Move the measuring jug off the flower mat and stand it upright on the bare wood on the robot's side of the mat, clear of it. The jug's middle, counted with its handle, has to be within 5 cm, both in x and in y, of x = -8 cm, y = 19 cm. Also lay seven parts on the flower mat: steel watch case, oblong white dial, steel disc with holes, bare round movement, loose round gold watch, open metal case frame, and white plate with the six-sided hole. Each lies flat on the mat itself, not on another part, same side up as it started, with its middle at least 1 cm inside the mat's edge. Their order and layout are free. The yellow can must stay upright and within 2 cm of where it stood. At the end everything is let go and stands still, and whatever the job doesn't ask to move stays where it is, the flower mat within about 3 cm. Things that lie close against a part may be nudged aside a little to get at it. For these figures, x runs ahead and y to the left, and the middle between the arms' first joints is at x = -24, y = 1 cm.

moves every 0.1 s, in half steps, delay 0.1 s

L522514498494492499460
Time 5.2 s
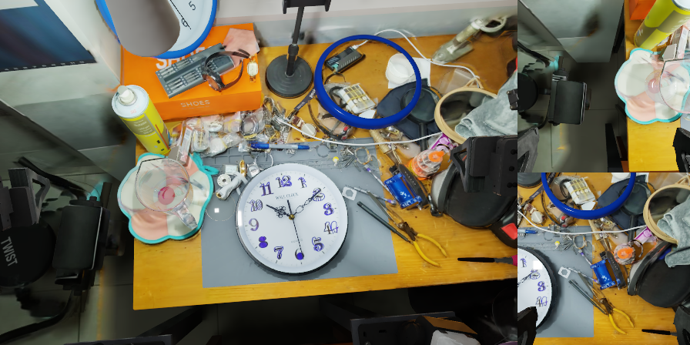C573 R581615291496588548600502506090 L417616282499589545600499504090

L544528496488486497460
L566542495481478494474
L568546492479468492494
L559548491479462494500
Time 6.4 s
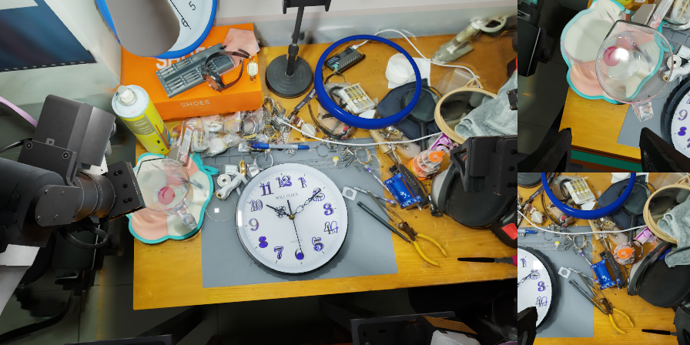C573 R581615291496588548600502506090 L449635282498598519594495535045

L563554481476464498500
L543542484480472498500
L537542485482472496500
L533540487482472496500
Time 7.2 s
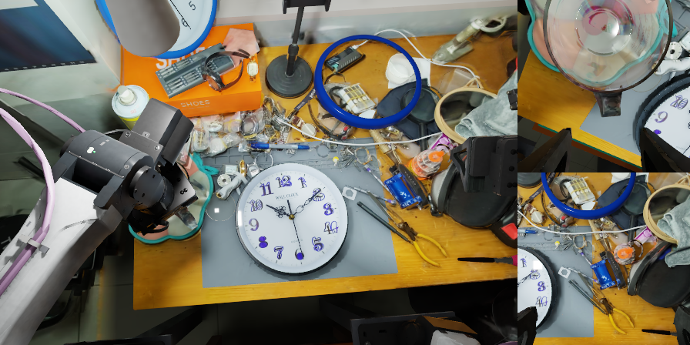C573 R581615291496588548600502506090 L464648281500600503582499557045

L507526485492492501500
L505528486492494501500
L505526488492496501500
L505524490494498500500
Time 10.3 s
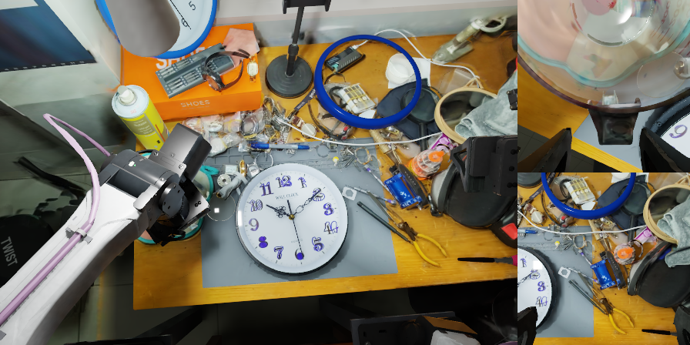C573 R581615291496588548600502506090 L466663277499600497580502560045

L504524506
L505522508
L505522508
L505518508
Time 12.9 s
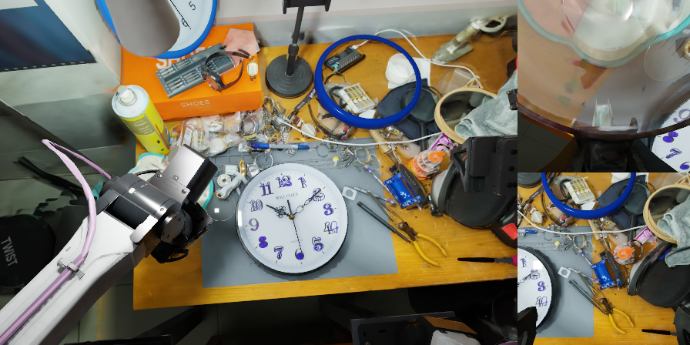C573 R581615291496588548600502506090 L468660269500600499577500564021

L491484410498484500490
L493482410500484500490
L490482408500482500490
L489484411500482502490
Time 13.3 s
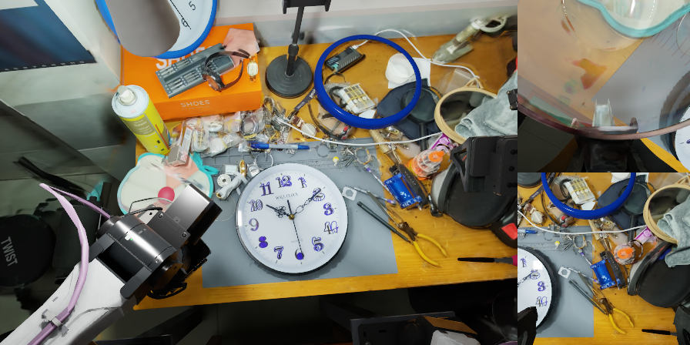C573 R581615291496588548600502506090 L468660256501600499574500567021

L487492417500480502490
L486500427500480502490
L483504439498482502490
L485508459500486502490
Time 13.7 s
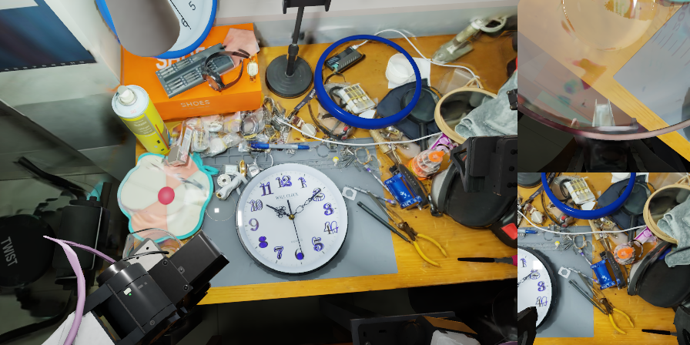C573 R581615291496588548600502506090 L468661244501600499570500571021

L488512473500488500490
L490514481502492500490
L495508488502494498490
L500502494504496498490
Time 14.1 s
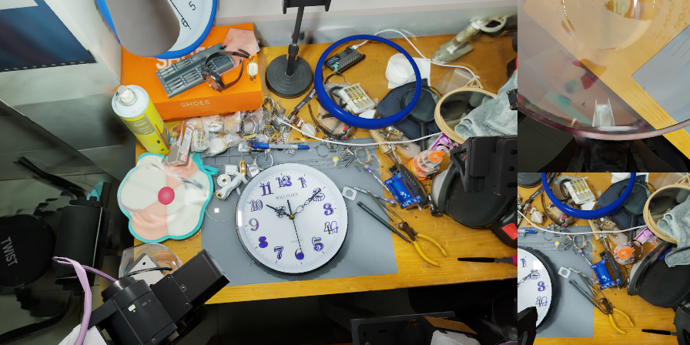C573 R581615291496588548600502506090 L467665239499600497567503574021

L500502498
L498506496
L494508497
L494510497
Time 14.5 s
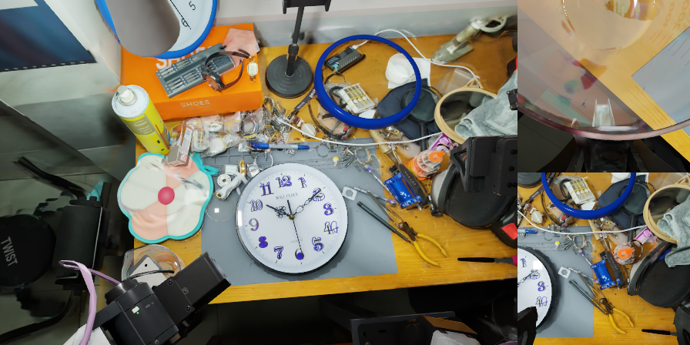C573 R581615291496588548600502506090 L467667239500600498567502575021

L496504496
L496498496
L496492498
L494492497
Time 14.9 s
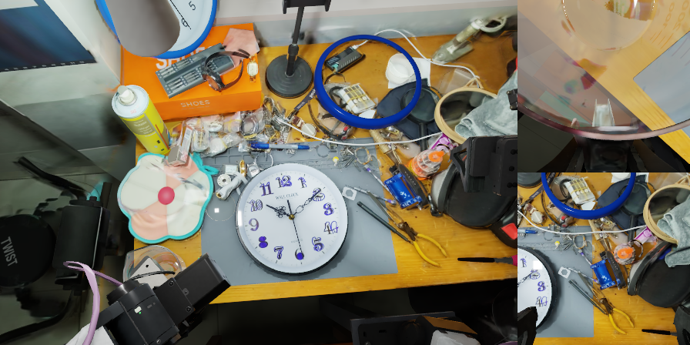C573 R581615291496588548600502506090 L467669239500600499566501575021

L494492497
L494492497
L494492497
L494494497
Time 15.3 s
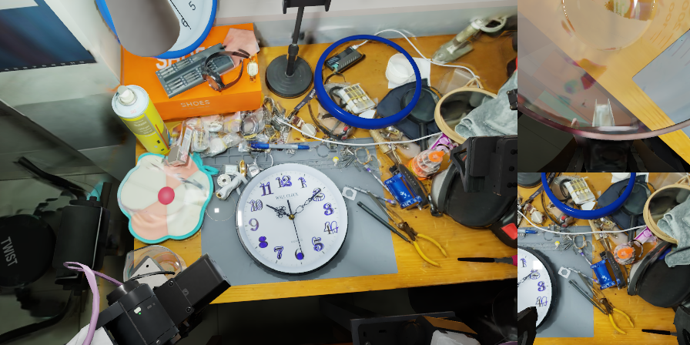C573 R581615291496588548600502506090 L467668239500600499566501575021

L494494497
L494498499
L496498500
hold
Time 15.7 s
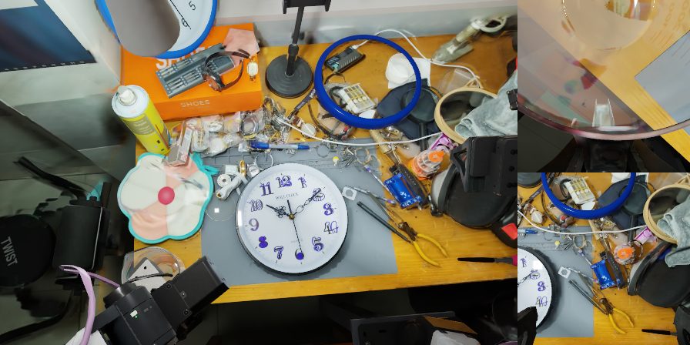C573 R581615291496588548600502506090 L467668238500600499566501575021

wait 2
L500504502
L500508502
L502514502
L502518502
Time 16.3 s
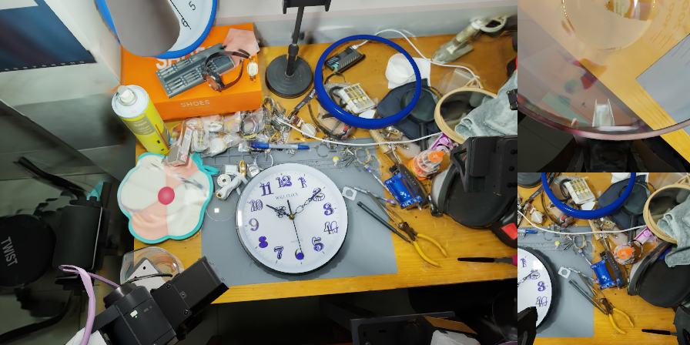C573 R581615291496588548600502506090 L466668238499600499566501575021

L502516502
L504512504
L504510504500500498524
L504510504500500498524
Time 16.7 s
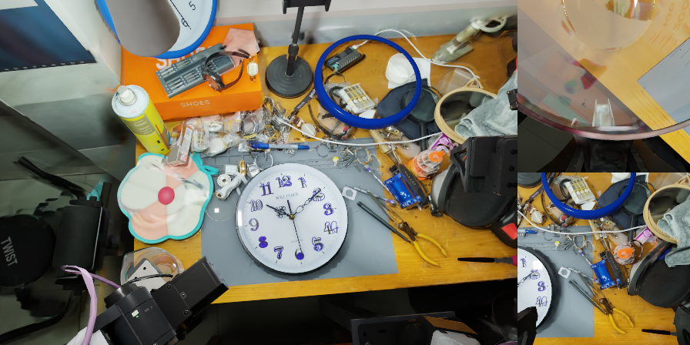C573 R581615291496588548600502506090 L466669238499600499566501575022

L502510502500500498521
L502510500
L502508500
L502504500
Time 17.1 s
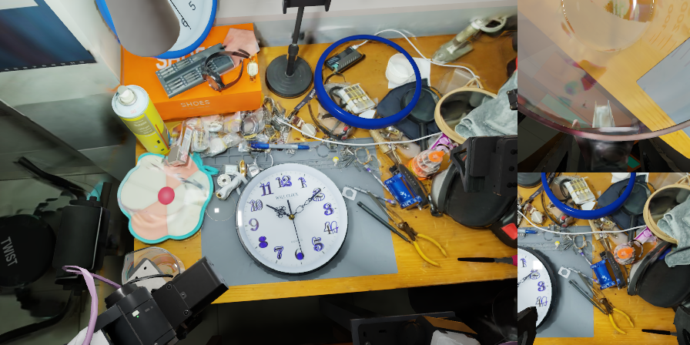C573 R581615291496588548600502506090 L466670238500600499566501575044

L504480500
L502460498
L502432498
L500414500500504500500
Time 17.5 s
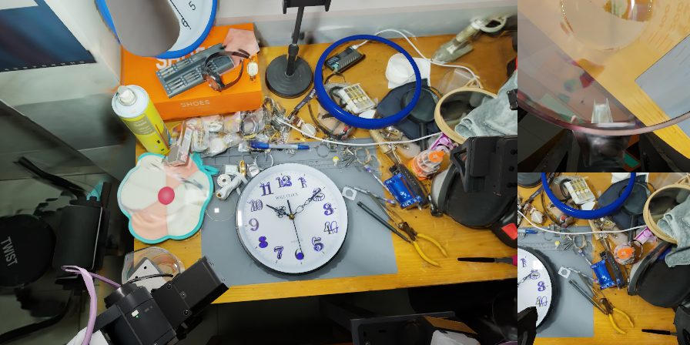C573 R581615291496588548600502506090 L467668239500600500566500575044

L502420522498510502500
L500436542496516504500
L495462539495514506500
L500482546494516504500
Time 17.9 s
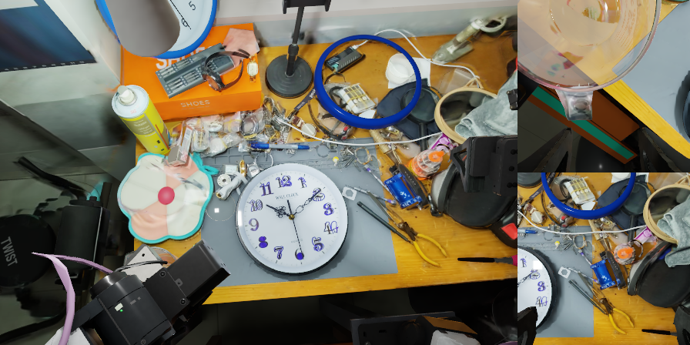C573 R581615291496588548600502506090 L469657244502600501568498573044

L505490556496520504500
L514492577498520502500
L515492559500518500500
L517496561502518498491
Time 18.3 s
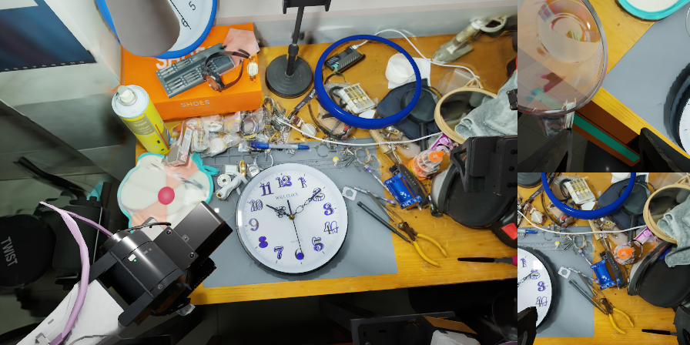C573 R581615291496588548600502506090 L470656254499600498572502569044

L518498569502518496491
L523502588504518496495
L520502569504516496500
L522504566504516496500
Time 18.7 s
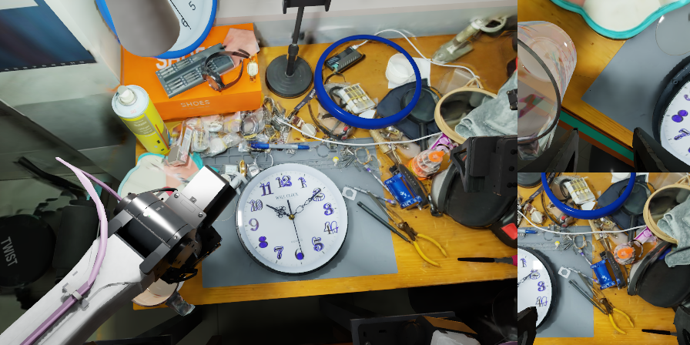C573 R581615291496588548600502506090 L472658264498600497577503564036

L520508573504518496500
L524514590504518496500
L518510569504514496500
L520510567504514496500
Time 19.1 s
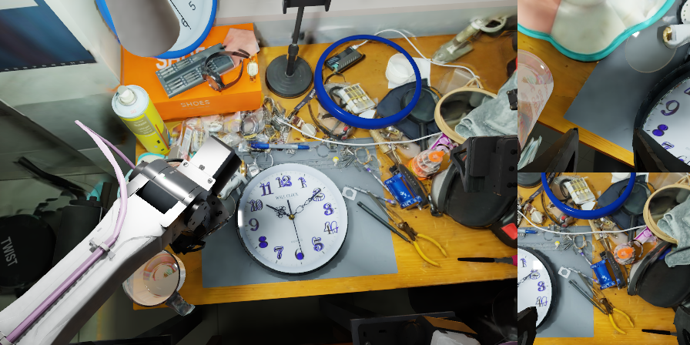C573 R581615291496588548600502506090 L475661274498600497581503558036

L522510572504516496500
L526516590504516496500
L518514567502514498500
L515516563502514498500
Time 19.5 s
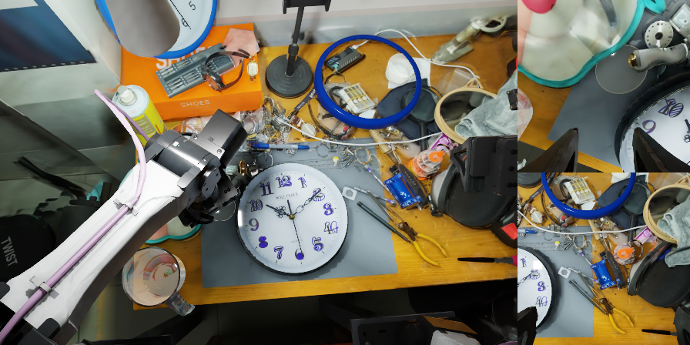C573 R581615291496588548600502506090 L478664285499600498585502553036

L516516567502516498500
L519522581502516498500
L511520559502512498500
L507524542500510498500
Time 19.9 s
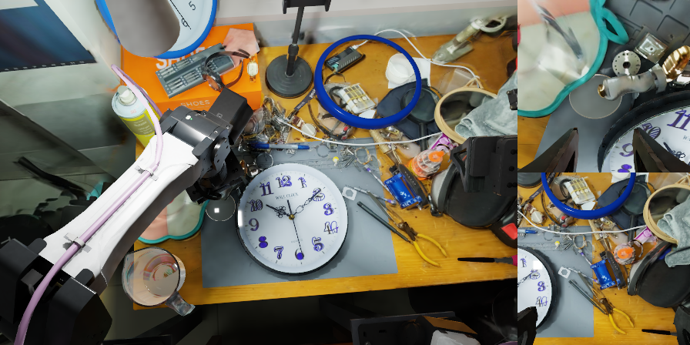C573 R581615291496588548600502506090 L481668295499600498588501547036

L506524530500508498500
L509528535502506498500
L507528534
L506524528
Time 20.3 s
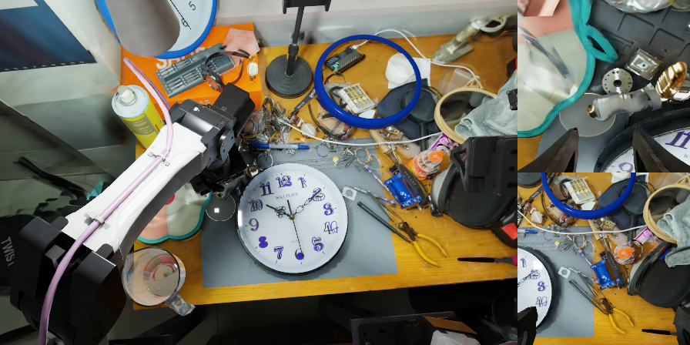C573 R581615291496588548600502506090 L481673299498600497590503544036

L506518524
L506516522
L503516518
L501520514
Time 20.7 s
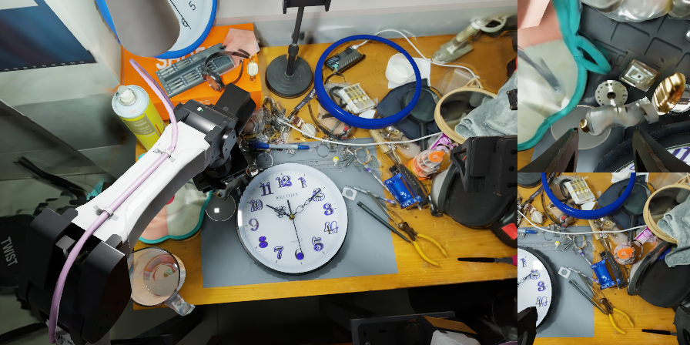C573 R581615291496588548600502506090 L482676301499600498590502543036

L499524510
L499522508
L496520504
L496514504
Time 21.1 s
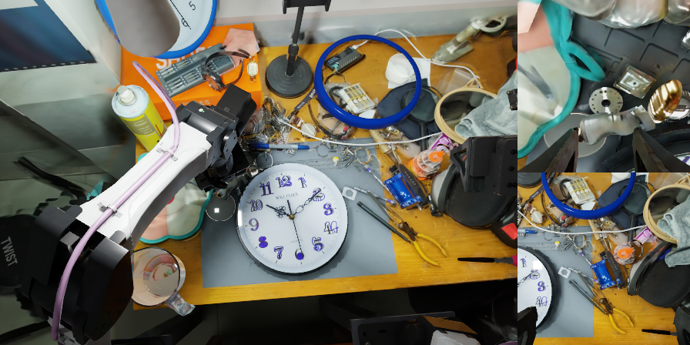C573 R581615291496588548600502506090 L483678302500600499590501543036

L496510504
L496510504
L496510502
L496508502
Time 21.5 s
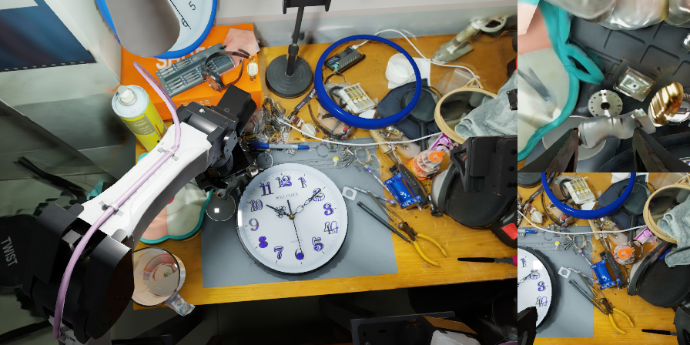C573 R581615291496588548600502506090 L482679302500600499590501543036

L498504502
hold
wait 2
L502510498
L504522496
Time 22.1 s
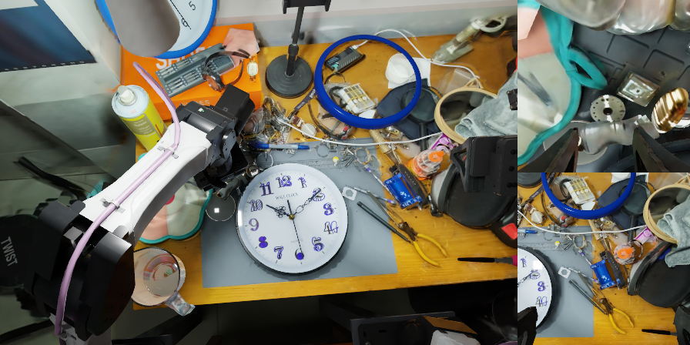C573 R581615291496588548600502506090 L482680302499600499590501543036

L504520496
L504524496
L506520500
L504516498
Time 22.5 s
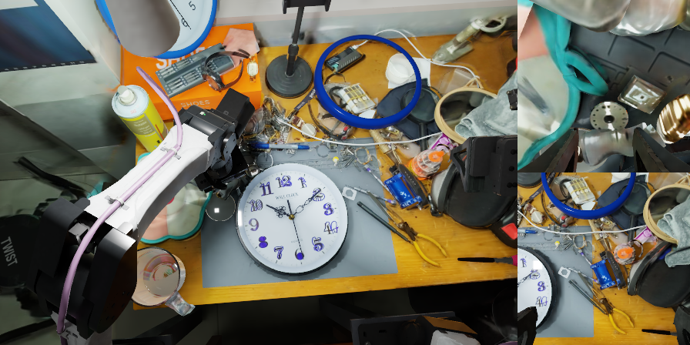C573 R581615291496588548600502506090 L482683302499600498590501543036

L504516498
L504514498
L504516498
L504518496
